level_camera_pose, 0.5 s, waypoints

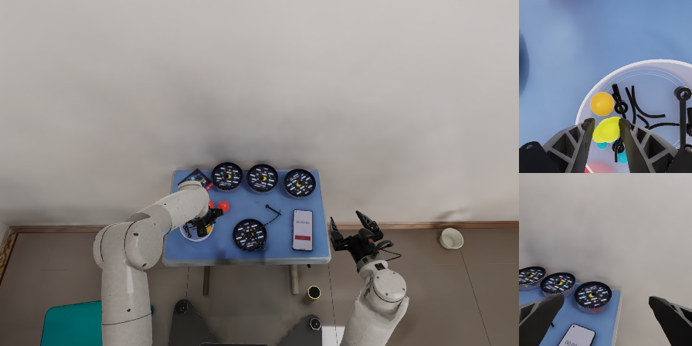R 280 952 388, -24 27 93, 97 -1 26, 82. L -169 1169 454, 5 100 7, -98 6 -18, 23. Camera 1197, 2 87 50, 100 -2 0
R570738347476527593597499526082 L458792364505600507402506482023

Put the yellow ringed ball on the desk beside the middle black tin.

L458781364505600507402506482014
